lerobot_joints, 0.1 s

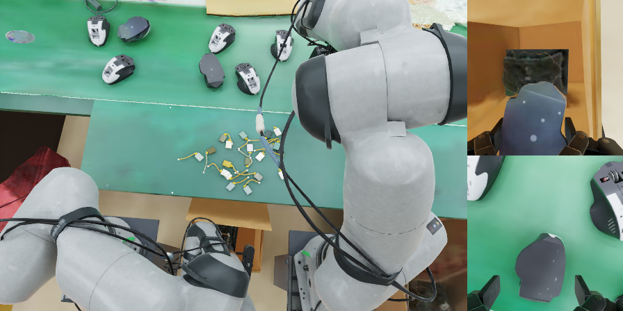R joints 39 29 -39 -120 28 139 -38, 577 -301 79, -1 0 -100, 32 -95 -1, 88. L joints -113 75 7 -128 -17 189 0, 17 8 -303, 24 15 -96, -97 10 -23, 73. Camera -28 -47 975, 31 2 -95, 8 -100 0
{"right_j1.pos": 38.8, "right_j2.pos": 28.9, "right_j3.pos": -38.5, "right_j4.pos": -119.7, "right_j5.pos": 27.6, "right_j6.pos": 139.1, "right_j7.pos": -37.6, "right_grip.pos": 99, "left_j1.pos": -113.0, "left_j2.pos": 75.1, "left_j3.pos": 7.5, "left_j4.pos": -127.9, "left_j5.pos": -16.9, "left_j6.pos": 189.4, "left_j7.pos": -0.2, "left_grip.pos": 82}

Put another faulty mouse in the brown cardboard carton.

{"right_j1.pos": 38.8, "right_j2.pos": 28.9, "right_j3.pos": -38.5, "right_j4.pos": -119.7, "right_j5.pos": 27.6, "right_j6.pos": 139.1, "right_j7.pos": -37.6, "right_grip.pos": 99, "left_j1.pos": -113.1, "left_j2.pos": 76.4, "left_j3.pos": 8.2, "left_j4.pos": -127.0, "left_j5.pos": -16.5, "left_j6.pos": 189.4, "left_j7.pos": 0.9, "left_grip.pos": 50}
